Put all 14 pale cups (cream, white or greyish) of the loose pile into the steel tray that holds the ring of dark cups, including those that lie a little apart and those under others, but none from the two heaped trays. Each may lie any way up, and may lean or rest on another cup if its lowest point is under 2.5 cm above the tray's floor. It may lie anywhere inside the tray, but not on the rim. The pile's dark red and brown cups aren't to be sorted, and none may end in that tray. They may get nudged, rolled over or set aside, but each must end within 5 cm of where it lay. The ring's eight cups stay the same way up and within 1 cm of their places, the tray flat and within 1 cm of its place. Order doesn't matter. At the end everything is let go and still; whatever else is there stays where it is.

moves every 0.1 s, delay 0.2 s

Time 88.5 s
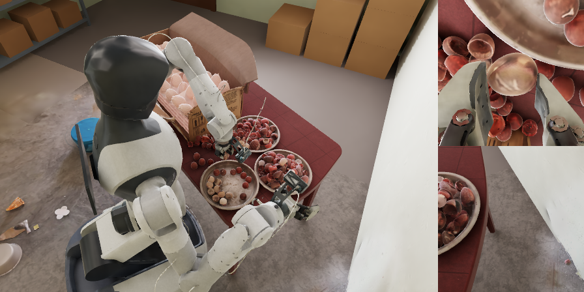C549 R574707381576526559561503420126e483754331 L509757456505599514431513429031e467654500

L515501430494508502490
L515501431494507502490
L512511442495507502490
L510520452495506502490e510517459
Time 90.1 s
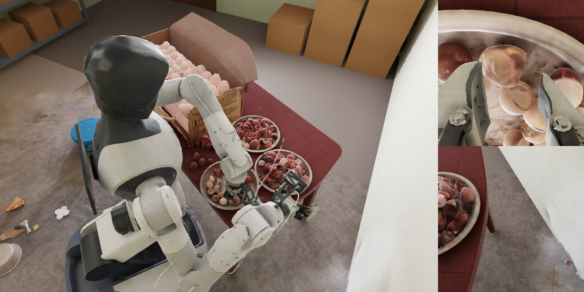C549 R574707381576526559561503420126e483754331 L517771414500600500418500443036e479667473

L486464543
L481477559500502503500
L478490565501505505500
L476498570502505507500e478483543
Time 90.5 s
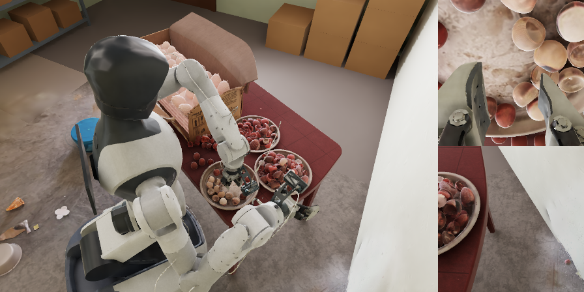C549 R574707381576526559561503420126e483754331 L512758429498600500417498444036e474658485

L475498569502506508500e476486539
L477498571503507509500
L476498571504507510500
L477498570504506510495
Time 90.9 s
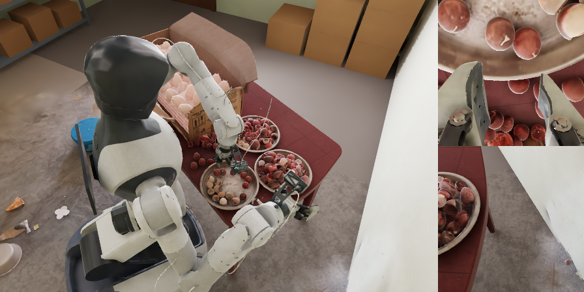C549 R574707381576526559561503420126e483754331 L502758458487599504412490453036e465653502

L477499569503506510495
L478501567503506509500
L478503565503506508500
L483503548502505507500
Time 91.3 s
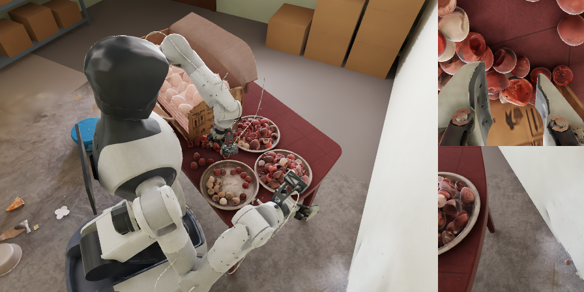C549 R574707381576526559561503420126e483754331 L493757486474596511410479462032e457653514

L488503532502503506500
L495501515501502503500
L499500506
hold
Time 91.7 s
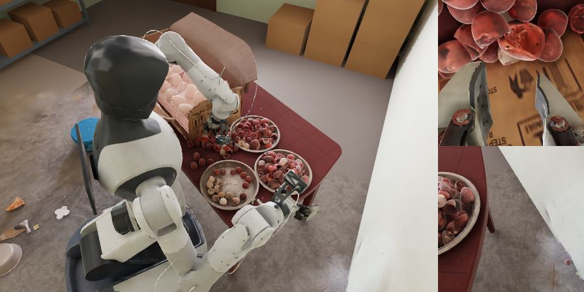C549 R574707381576526559561503420126e483754331 L488758501467593515410473467032e452654519

hold
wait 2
L497505507
L494511513
L490516511
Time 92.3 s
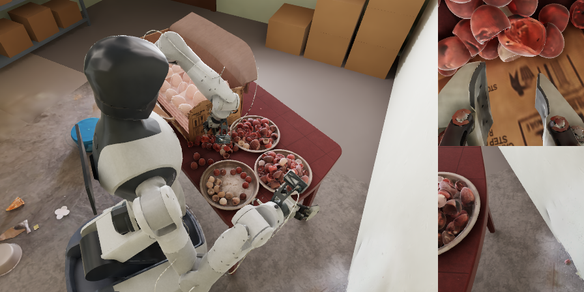C549 R574707381576526559561503420126e483754331 L488759502467593516409474467032e452655520

L489519509
L490519505
L492517502
L494514501
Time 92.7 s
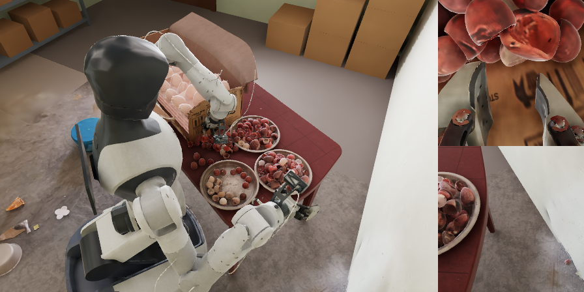C549 R574707381576526559561503420126e483754331 L485766507467593515409473467032e450658523

L495511501
L496508500e504498496
L496507500e505497495
L496506502
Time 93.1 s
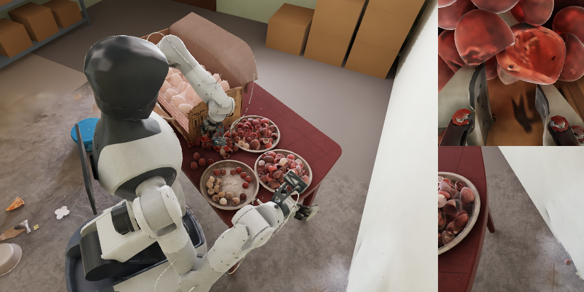C549 R574707381576526559561503420126e483754331 L484769507467593514409473467033e451660524

L496506503
L497505503
L497505503
L496505503
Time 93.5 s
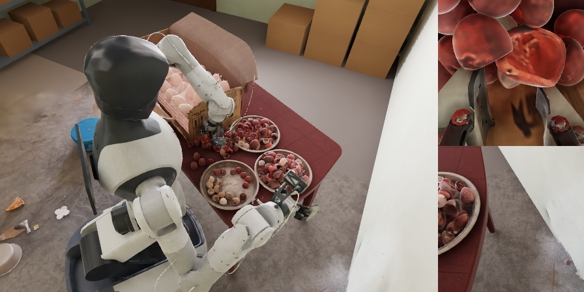C549 R574707381576526559561503420126e483754331 L484770506467593514409473468033e451659523

L497505503
L497505503
L497505503
L497505503
L497505503
L497505503
L497505503
L497505503
L498501502501499501477
L499498502501499501477
L501499504501500500484
L499498503
L499498502
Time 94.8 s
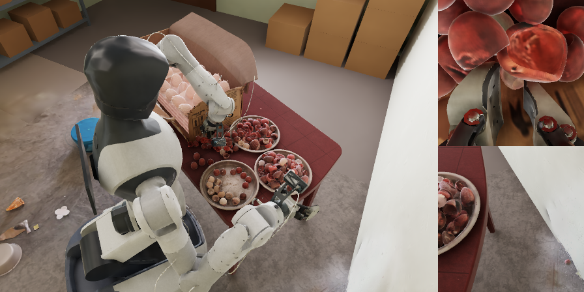C549 R574707381576526559561503420126e483754331 L483769506467593514410473467011e451659523

L499499502
L499500502
L499500502
L499500502
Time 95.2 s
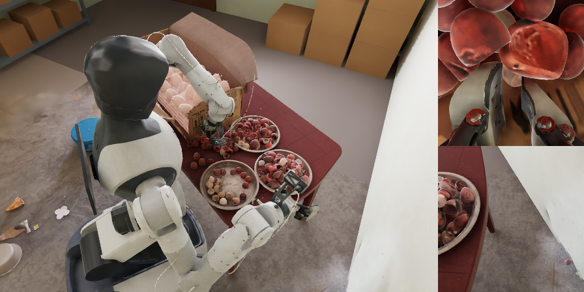C549 R574707381576526559561503420126e483754331 L484769506467593514410473467011e451658523

L499500501
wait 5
L500496501501500500505
L502492500501500500505
L506482498501500500513
L510475496500500500510
L512477495499500498513
L511482495499500498508
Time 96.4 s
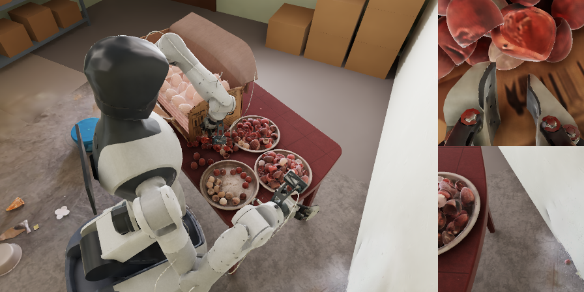C549 R574707381576526559561503420126e483754331 L484762506465592515410471466023e451655522

L506490495
L505496496
L503499496
L502499496
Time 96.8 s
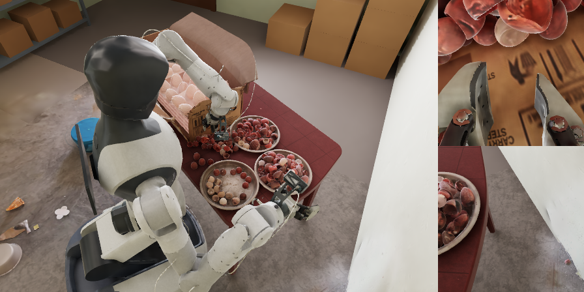C549 R574707381576526559561503420126e483754331 L486758506466593515410472466031e450652520

L502499496
L502499496
L502500497
L501500498
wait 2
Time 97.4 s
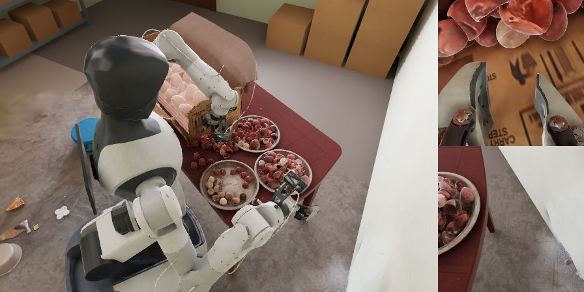C549 R574707381576526559561503420126e483754331 L487758505466593515410473467031e450652520

hold
L500500499503494497500
L501500498505487494500
L500499496507482491500
L500499494509479490500
L500499491509478489500
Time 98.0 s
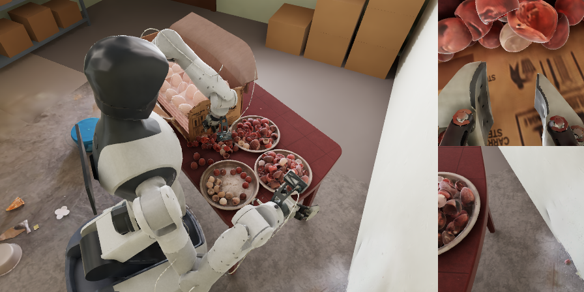C549 R574707381576526559561503420126e483754331 L488758504472595516415484450031e449650519

L501499489510477488500
L501498488510476488500
L501498488510476488500
L501498491509478488500
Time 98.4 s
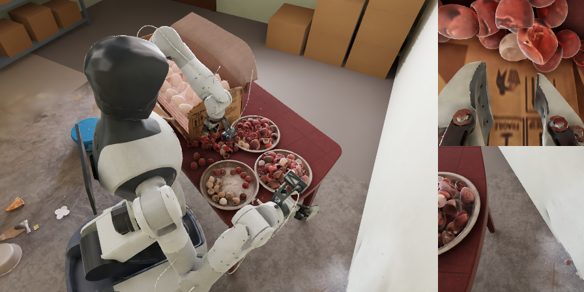C549 R574707381576526559561503420126e483754331 L488757499483596521438506421031e449647518

L500499492509479489500
L500499494508482491500
L500499496506486493500
L500500498503492496500
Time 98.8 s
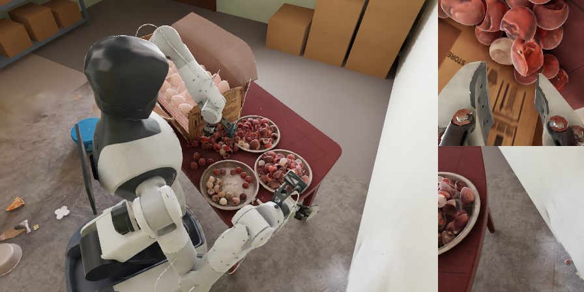C549 R574707381576526559561503420126e483754331 L489757496491595530469526408031e450645515

hold
hold
hold
hold
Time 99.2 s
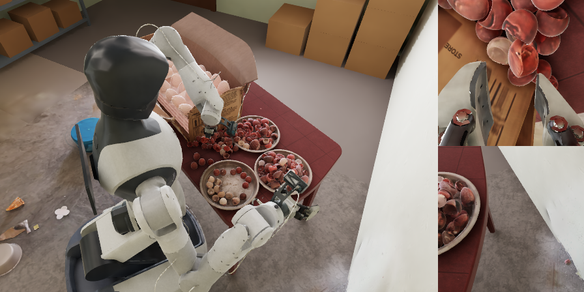C549 R574707381576526559561503420126e483754331 L489757496492594532477529407031e451646515

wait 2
L491507501499500500500
L483513502
L482519506498500500500
L486523507497501500500
L490521507
L494518506499499500500
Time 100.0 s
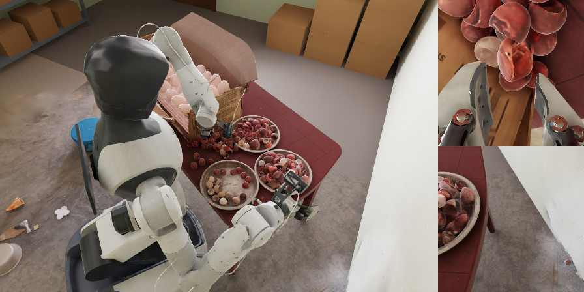C549 R574707381576526559561503420126e483754331 L484764497494596529476527407031e450648518

L498513505
L498509505
L500504503500500500468
L500501502500500500468
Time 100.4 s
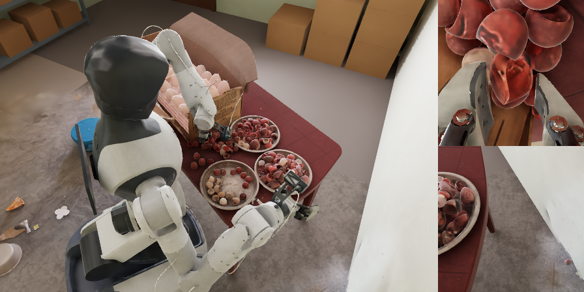C549 R574707381576526559561503420126e483754331 L482769498494596528477526406031e450652520

L501500502500500500482
L501500502500500500490
L500500502500500500490
L500500502500500500490
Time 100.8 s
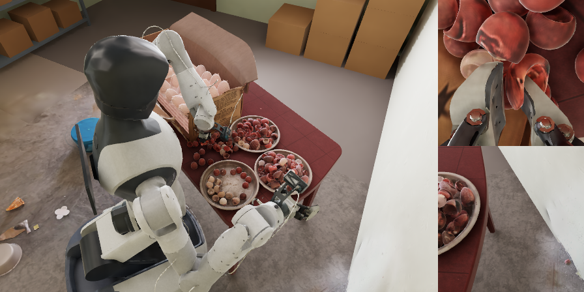C549 R574707381576526559561503420126e483754331 L482769498494596528477525406010e450652520

hold
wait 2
L501496499
L501491498
L502481494
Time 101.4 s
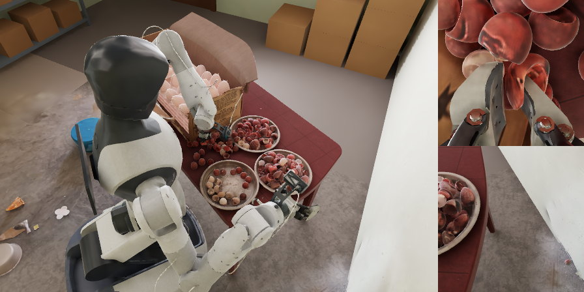C549 R574707381576526559561503420126e483754331 L482769499493596528477526406010e449651520

L502473490
L503476491
L502482493
L500491496
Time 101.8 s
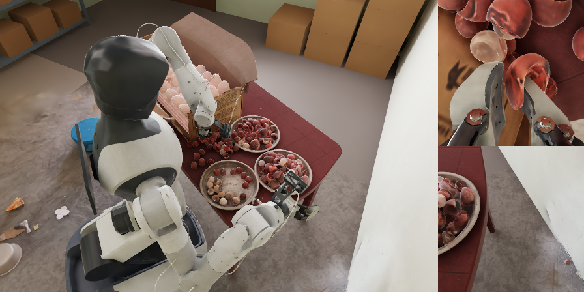C549 R574707381576526559561503420126e483754331 L483761497494596528477526406010e447647519

L501497498
hold
hold
hold
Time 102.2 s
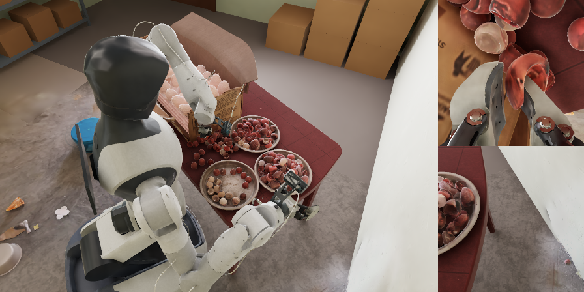C549 R574707381576526559561503420126e483754331 L483758496494596528477526406010e447646519

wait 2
L503500491498499499490
L507500483496498499490
L514501472495498498490
L519503463494497497490
L516514469493497496490
L512524479492497496490
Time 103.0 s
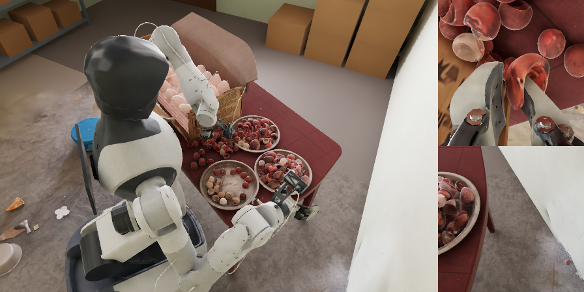C549 R574707381576526559561503420126e483754331 L487759485495598520481519404010e450649518

L503528490493497498490
L500527497493497498490
L499523500495497498490
L498519501496497499490
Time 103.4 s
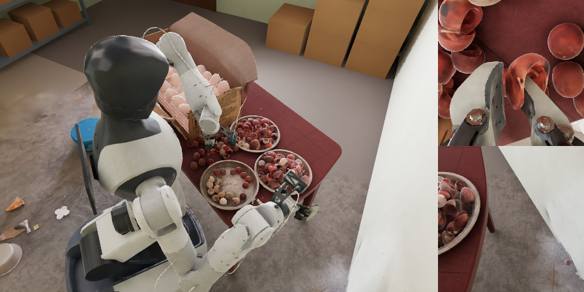C549 R574707381576526559561503420126e483754331 L491768479500600510485509402010e453656520

L499513501498499499514
L500509502500500500509e505497494
L500504501500500500506e505494493
L501501503
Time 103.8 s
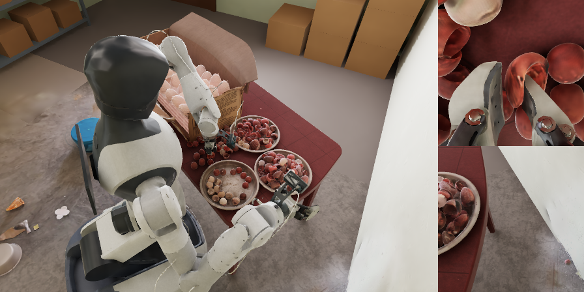C549 R574707381576526559561503420126e483754331 L490774479500600505488505401019e453660522

hold
hold
L500496501
L500491501
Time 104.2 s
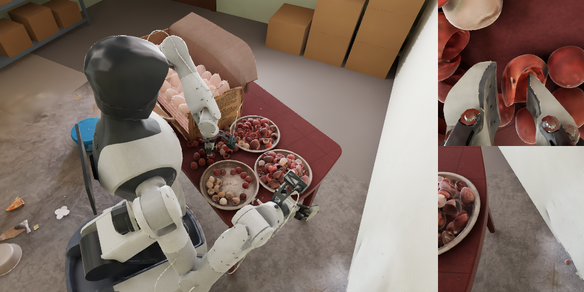C549 R574707381576526559561503420126e483754331 L490774479501600506487506401019e454659521

L500481500500501499500
L500473499499503499500
L501463497496510495520
L502458497494516490520
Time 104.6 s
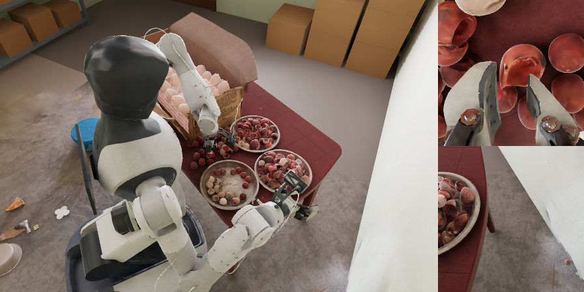C549 R574707381576526559561503420126e483754331 L490768479501600505486505401019e448654522

L500455497492520488536
L498456496490523487527
L498456495490524486540
L498458495490525486528
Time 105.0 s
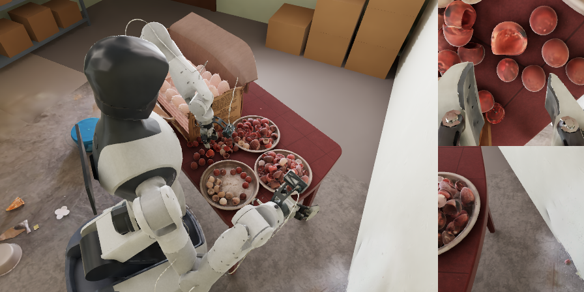C549 R574707381576526559561503420126e483754331 L491750478517598490457498410060e431649528

L499464495490524487538
L499470496490522487526
L500480498491519489530
L500488499492515491518
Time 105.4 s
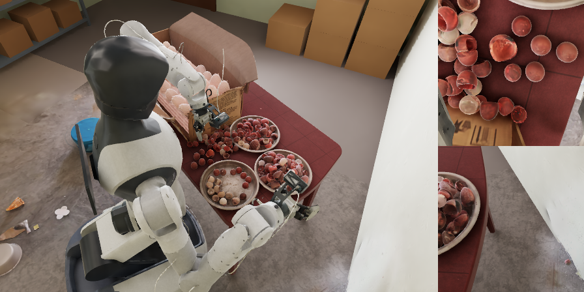C549 R574707381576526559561503420126e483754331 L490735475527591467426498432108e412653535

L501495500496507495510
hold
hold
hold
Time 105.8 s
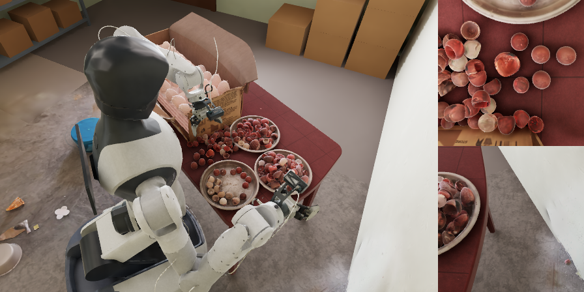C549 R574707381576526559561503420126e483754331 L490732475529586458418500443125e405659537

L503502507
L506504514
L511507526
L515510535
L513509530
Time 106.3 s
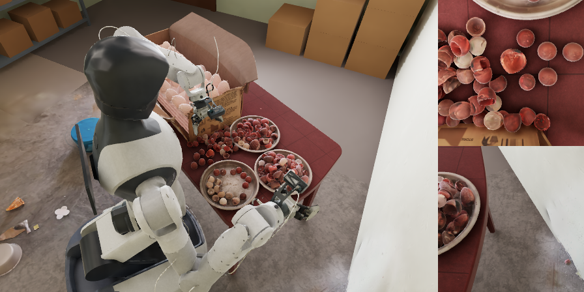C549 R574707381576526559561503420126e483754331 L492733480529586458417500444125e405660538

L509506520
L504503509
L501501504
hold
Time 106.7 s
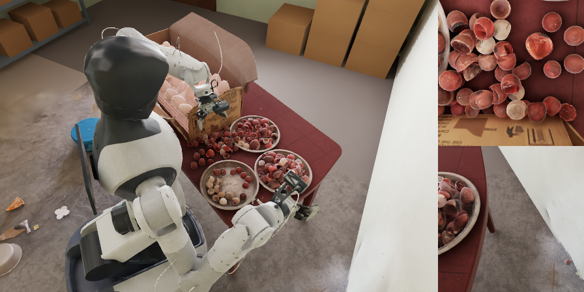C549 R574707381576526559561503420126e483754331 L496736489530586458418500443125e405661538

hold
hold
L500504502504508502490
L499507503508515504490
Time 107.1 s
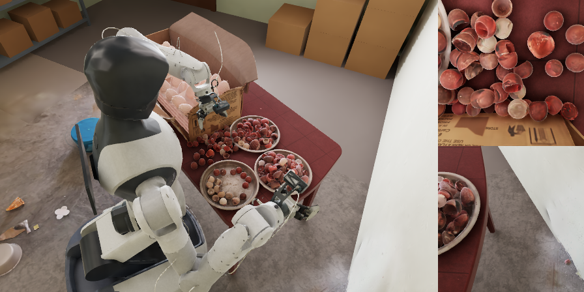C549 R574707381576526559561503420126e483754331 L496736489529586458418500443125e407660538

L500512505511520506478
L500517507513524507483
L501525510514527507472
L501530512515528507479
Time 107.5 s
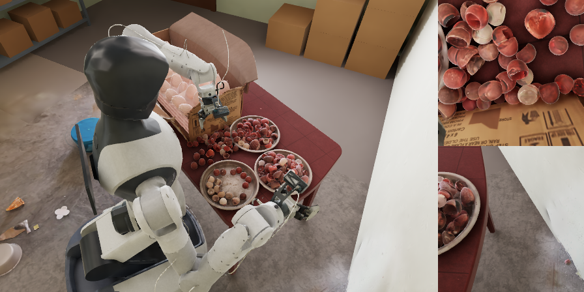C549 R574707381576526559561503420126e483754331 L495741492511593466405499469102e419655535

L500531511515528508470
L499530509514529509480
L497524514516527509473e552468449
L497519514516524508482
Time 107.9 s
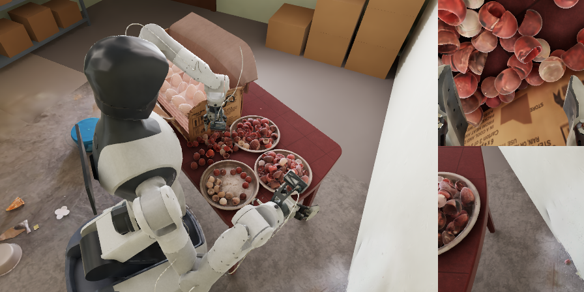C549 R574707381576526559561503420126e483754331 L496753495490599486401492512065e437650526

L499513509513521506479
L499509503510518506487e525494470
L499504501505510503493e514495480
L501501501502503500500
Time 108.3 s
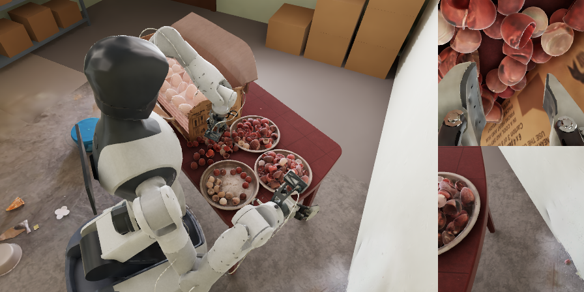C549 R574707381576526559561503420126e483754331 L495759499480597510411477539038e451644512

hold
hold
hold
hold
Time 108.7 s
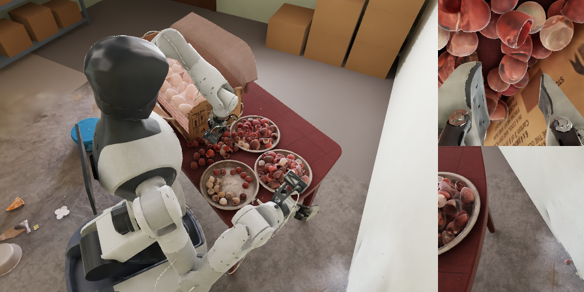C549 R574707381576526559561503420126e483754331 L496759500480597513412477541037e454643508

L500506504
L500512509
L499518512e510504493
L498520511e512503488
L497518511
L496518508
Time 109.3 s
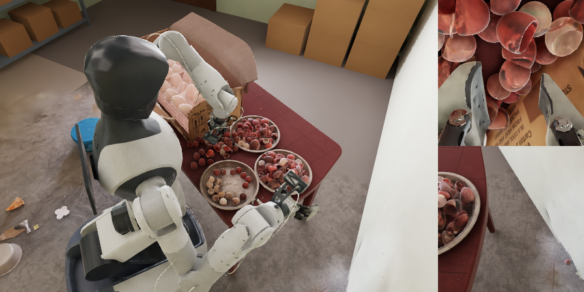C549 R574707381576526559561503420126e483754331 L496765503481597512412477541037e457645507

L497516505e512504488
L497514503e513502483
L497510504
L498509503
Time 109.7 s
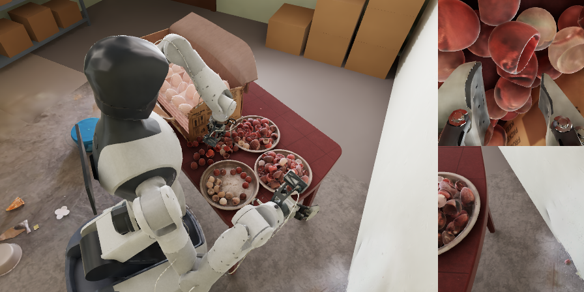C549 R574707381576526559561503420126e483754331 L495772505481597512412477541037e460646504

L499507501
L499504500e507499487
L498504500500500501473e508498484
L498504501500500501474
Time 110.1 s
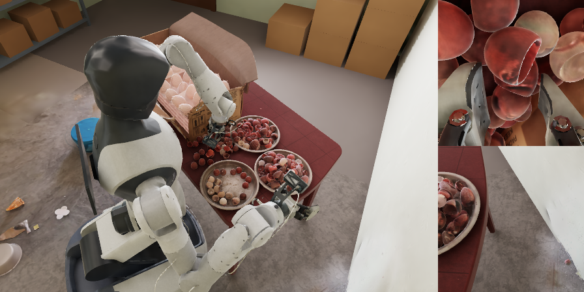C549 R574707381576526559561503420126e483754331 L494774506481597512412477541035e462647502

L496503500499499501482
L496503500499500501483
L496503500500500501483
L496503499
